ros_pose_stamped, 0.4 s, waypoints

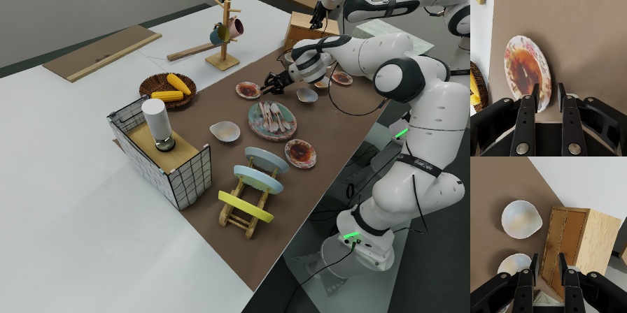R 733 -260 259, 38 -41 -83, 57 -61 56, 30. L 714 125 30, 58 38 -72, -60 -38 -70, 28. Camera 263 988 723, 31 -50 -81, -74 -66 11
right_pose: {position: {x: 0.7333, y: -0.2604, z: 0.2587}, orientation: {x: 0.890, y: 0.351, z: 0.105, w: 0.272}}
right_gripper: {position: 0.0301}
left_pose: {position: {x: 0.7135, y: 0.1249, z: 0.0304}, orientation: {x: -0.812, y: 0.445, z: -0.178, w: 0.332}}
left_gripper: {position: 0.0277}

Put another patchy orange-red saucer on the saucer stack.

right_pose: {position: {x: 0.7336, y: -0.2603, z: 0.2586}, orientation: {x: 0.890, y: 0.350, z: 0.105, w: 0.273}}
right_gripper: {position: 0.0294}
left_pose: {position: {x: 0.7341, y: 0.1376, z: 0.0189}, orientation: {x: -0.813, y: 0.442, z: -0.181, w: 0.334}}
left_gripper: {position: 0.0274}
